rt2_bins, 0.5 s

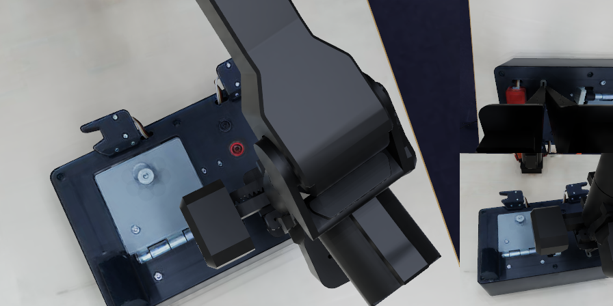R 318 109 97, 1 0 -100, 18 -98 0, 0. Camera 405 27 764, -21 6 -98, 28 96 0

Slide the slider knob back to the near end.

0 118 126 128 128 128 128 255
